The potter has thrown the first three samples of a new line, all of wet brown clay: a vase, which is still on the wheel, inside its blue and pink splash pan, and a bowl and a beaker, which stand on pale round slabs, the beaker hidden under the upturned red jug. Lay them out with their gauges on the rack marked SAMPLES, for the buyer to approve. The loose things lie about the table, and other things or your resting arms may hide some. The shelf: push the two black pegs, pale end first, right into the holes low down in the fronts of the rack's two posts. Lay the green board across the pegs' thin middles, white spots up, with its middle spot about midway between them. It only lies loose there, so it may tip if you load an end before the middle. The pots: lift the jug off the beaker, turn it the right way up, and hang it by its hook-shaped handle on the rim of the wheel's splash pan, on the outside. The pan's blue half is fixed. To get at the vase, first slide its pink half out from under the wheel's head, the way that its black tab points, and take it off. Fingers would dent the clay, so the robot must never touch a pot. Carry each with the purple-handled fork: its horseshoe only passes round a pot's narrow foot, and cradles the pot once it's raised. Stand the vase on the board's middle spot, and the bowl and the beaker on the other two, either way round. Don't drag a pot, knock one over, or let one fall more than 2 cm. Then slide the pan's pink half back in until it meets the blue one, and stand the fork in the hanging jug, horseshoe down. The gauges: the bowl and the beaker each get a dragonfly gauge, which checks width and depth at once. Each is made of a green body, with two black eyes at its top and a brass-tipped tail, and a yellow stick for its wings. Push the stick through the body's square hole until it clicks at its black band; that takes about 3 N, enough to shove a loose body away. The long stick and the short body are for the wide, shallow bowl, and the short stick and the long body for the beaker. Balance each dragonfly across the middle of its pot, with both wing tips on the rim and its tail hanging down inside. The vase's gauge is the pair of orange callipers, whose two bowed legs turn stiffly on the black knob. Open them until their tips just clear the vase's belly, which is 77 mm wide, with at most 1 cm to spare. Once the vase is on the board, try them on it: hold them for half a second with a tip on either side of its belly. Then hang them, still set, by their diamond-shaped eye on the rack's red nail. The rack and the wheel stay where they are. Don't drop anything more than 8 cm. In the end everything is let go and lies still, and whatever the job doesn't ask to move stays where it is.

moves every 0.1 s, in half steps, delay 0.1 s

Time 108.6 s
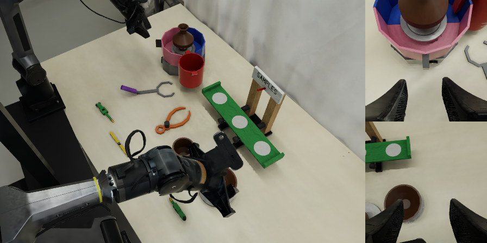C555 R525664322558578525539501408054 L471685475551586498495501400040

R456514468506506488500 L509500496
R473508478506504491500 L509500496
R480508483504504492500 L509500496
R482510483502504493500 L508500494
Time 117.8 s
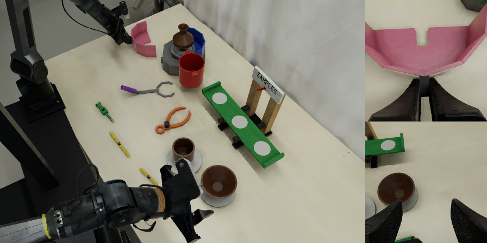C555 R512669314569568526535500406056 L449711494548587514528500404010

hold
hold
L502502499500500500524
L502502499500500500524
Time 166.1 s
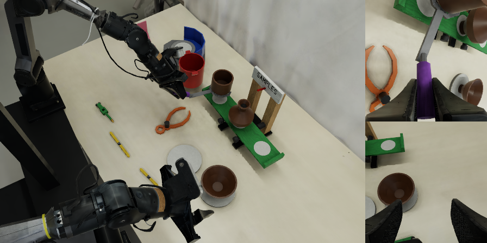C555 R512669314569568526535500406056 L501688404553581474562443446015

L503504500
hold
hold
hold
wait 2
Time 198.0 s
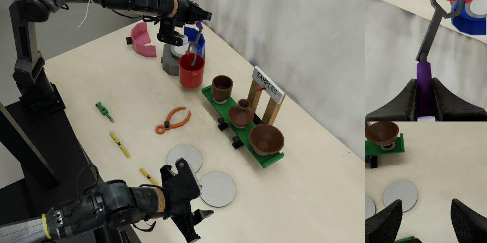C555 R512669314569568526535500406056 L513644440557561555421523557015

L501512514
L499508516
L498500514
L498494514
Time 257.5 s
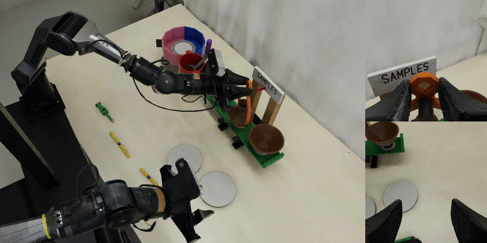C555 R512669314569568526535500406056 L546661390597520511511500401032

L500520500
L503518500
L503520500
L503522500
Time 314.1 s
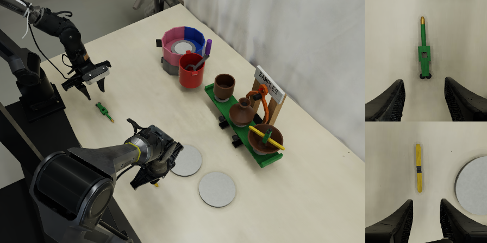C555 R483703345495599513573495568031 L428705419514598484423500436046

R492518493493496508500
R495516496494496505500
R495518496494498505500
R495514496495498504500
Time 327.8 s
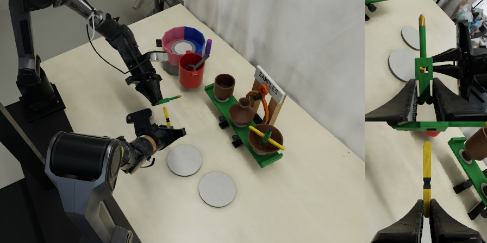C555 R492695377541559569586450492007 L483683394548543424457436436018

R501482512
R501482512506500501494
R501482512506500501494
R501482512506500501494
R501482512507500500494
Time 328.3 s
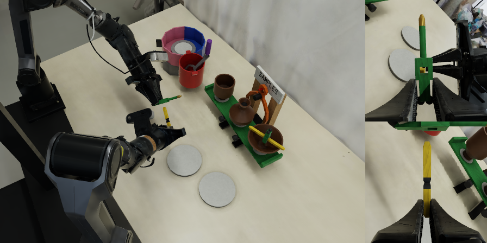C555 R492695377541560569586450493007 L483683394548543424457436436018

R501482512507500500494
R501480512507500500494
R504480512507500500494
R504482512507500500494
R503482510507500500494
R501482512507500500494
R501480512507500500494
R504482512507500500494
R504482512507500500494
R504480512507500500494
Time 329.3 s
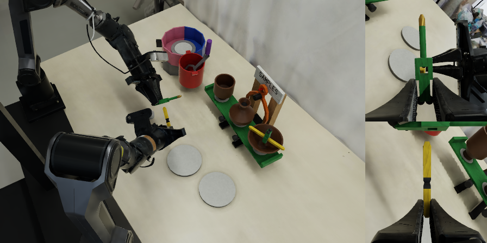C555 R492695377541560569586450492007 L483683394548543424457436436018

R501482512506500498494
R501482512506500498494
R504480512506500498494
R504480512506500498494
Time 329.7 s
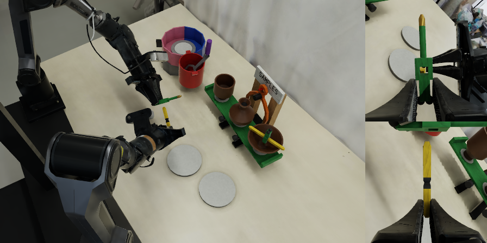C555 R492695378540560569586450492007 L483683394548543424457436436018

R504480512507500500494
R504480512507500500494
R504482512507500500494
R504482512507500500494
R504480512507500500494
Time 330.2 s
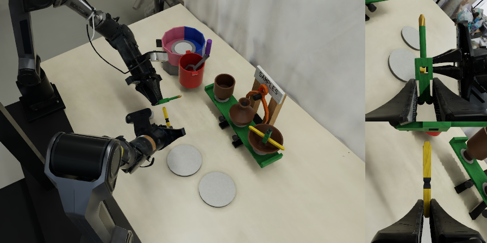C555 R492695378541560569586450493007 L483683394548543424457436436018

R504480512506500498494
R503482510506500498494
R504480512506500498494
R504480512507500500494
R504480512507500500494
R504480512507500500494
R504480512507500500494
R504482512507500500494
R504482512507500500494
R503480510507500500494
R503480510506500498494
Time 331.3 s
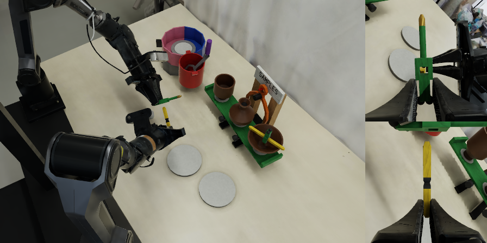C555 R492695378540560569586450492007 L483683394548543424457436436018

R503482510506500498494
R504482512506500498494
R504480512506500498494
R504480512506500498494
R504482512507500500494
R504480512507500500494
R506482511507500500494
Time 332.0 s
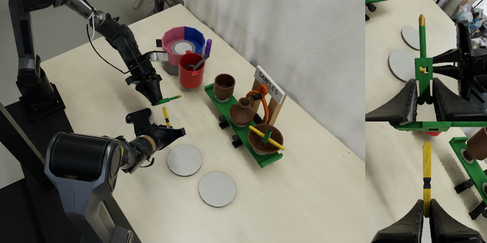C555 R492695378541560569586450493007 L483683394548543424457436436018

R504482512507500500494
R504480512506500498494
R506480511
R507480510
R507480510
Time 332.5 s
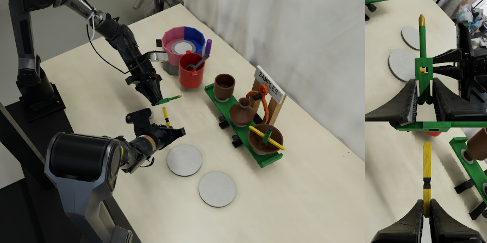C555 R492695378540560569586450493007 L483683394548543424457436436018

R506480511507500500494
R506480511
R506482511
R506482511
R506480511
R507480510
R507482510
R506482511
R506482511
R506482511
R506482511
R506482511
R506482511
R504482509
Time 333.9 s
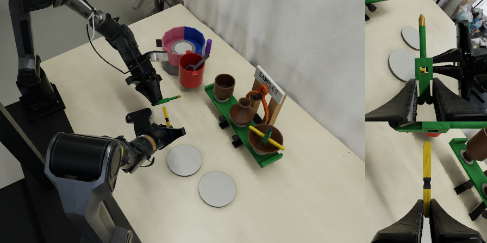C555 R492695378540559570586450493007 L483683394548543424457436436018

R505488506
R502494503
R501496502
hold
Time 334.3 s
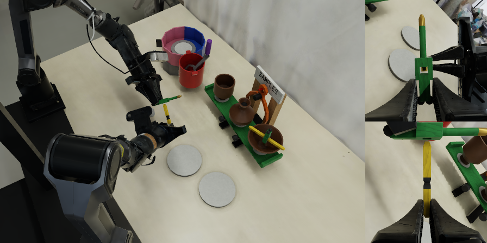C555 R492693379541558571586450492007 L483683394548543424457436436018

hold
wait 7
R497500502
R496500505
R495498506
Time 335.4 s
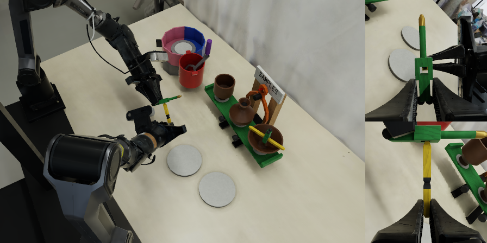C555 R492693379541557571586450491007 L483683394548543424457436436018

R495498506
R496498505
R497500502
hold
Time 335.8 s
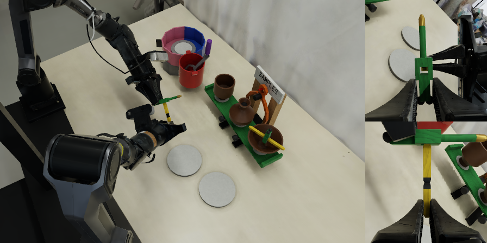C555 R492692380541557571586450492007 L483683394548543424457436436018

hold
hold
hold
hold
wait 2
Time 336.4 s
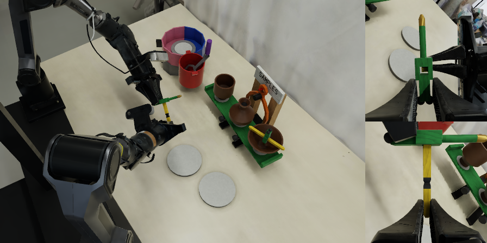C555 R492692380541558571586450491007 L483683394548543424457436436018

hold
R499498506
R499498508500498500494
R498496511
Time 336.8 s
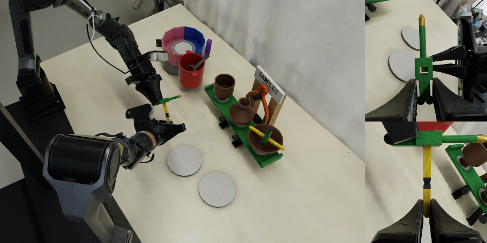C555 R492692380541557571586450491007 L483683394548543424457436436018

R498496511
R496492515
R495490516
R493484520
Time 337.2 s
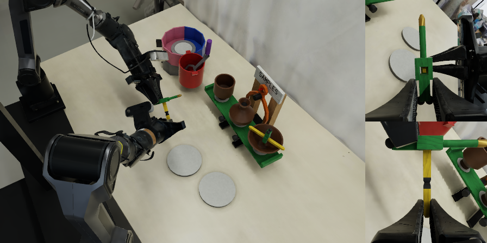C555 R492692381540558571586450492007 L483683394549543424457436436018

R492478526
R491476527
R491476527
R491480522
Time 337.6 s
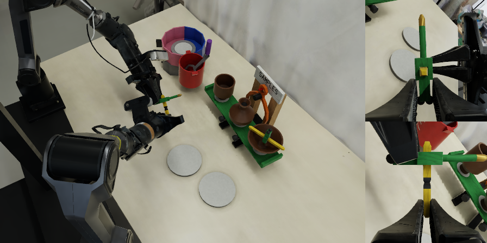C555 R491689385541558571586450492007 L483683394549543424457436436018

R492480519
R492484516
R494484515
R494486512
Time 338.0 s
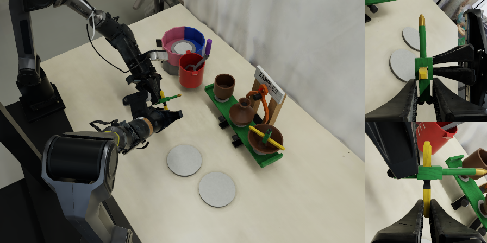C555 R490688387541558570586450492007 L483683394549543424457436436018

R496490508
R496492505
R496492505
R496492505
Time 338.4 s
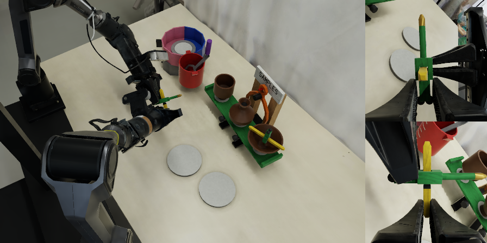C555 R490687388541558570586450492007 L483683394549543424457436436018

R496492505
R496492505
R496492505
R496492505
R496492505
R498494504
R500496503
hold
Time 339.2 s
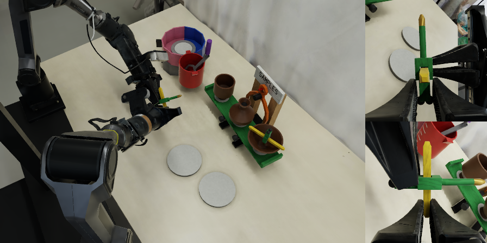C555 R489686389540558571586450492007 L483683394549543424457436436018

hold
hold
hold
R500498500
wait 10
R503506498500500500514
R508512494499500498512
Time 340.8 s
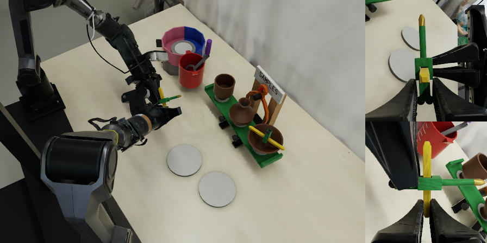C555 R489686389540558571586450492009 L483683394548543424457436436018

R496498478499500498508
R484486459
R491470442501506504500
R499464433504510512500
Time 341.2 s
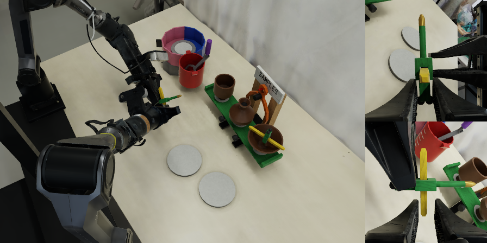C555 R488682387540555573586450491018 L483683394548543424457436436018

R504472439505510516500
R519476446510512523508
R537478449513516528508
R547482442515520534509 L506494508516506498490
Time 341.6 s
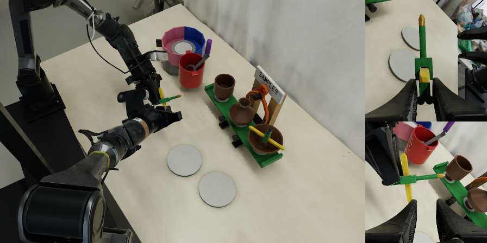C555 R490672379540552575589459481024 L483683394548543424457436436018

R547488437514522535506 L513488518529512495490
R530502450508516527500 L513488518526510495490
R525510443504518525507 L512480513527514492490
R529510433502520526506 L514478509528520491490
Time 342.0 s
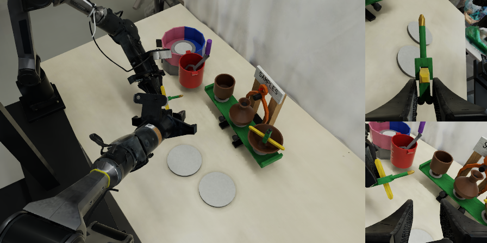C555 R498666371541550576591476466032 L485684396545552427453445431018

R527512437500520523500 L515478506526518491490
R524518432500524523506 L512482506527520492490
R525522423498528524506 L513486508528520494490
R521524429497526522500 L513488508525518493490
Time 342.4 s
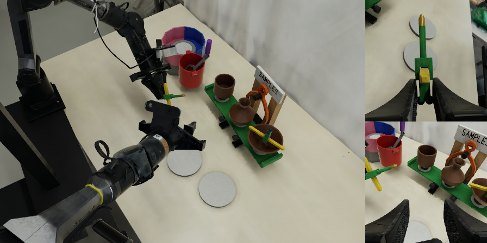C555 R504664361545551573588487454040 L487682398539561431443457430018

R519526426493528520505 L512488506525518493490
R520530417490532520505 L511490504527522492490
R518532424490530517500 L508490501524520495490
R515534421490532517500 L508490504525520493490
